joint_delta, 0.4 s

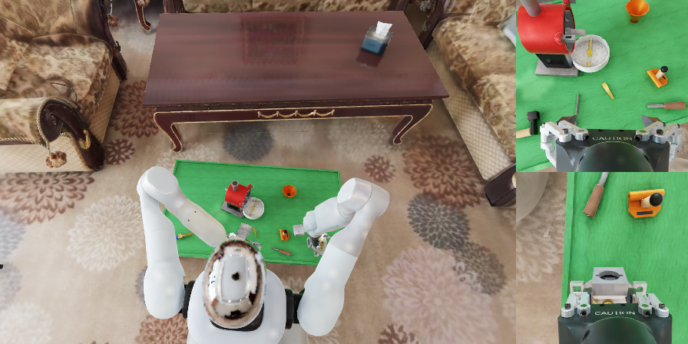R joints 60 69 -145 114 62 -22 -9, 346 -310 282, 4 -18 -98, 99 13 1, 48. L joints -42 -72 95 -135 -145 -21 -69, 303 13 377, 42 -11 -90, -28 -96 -1, 101. Camera -85 -34 1651, 51 2 -86, 8 -100 2

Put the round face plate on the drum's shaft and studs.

R615410492499493637420457
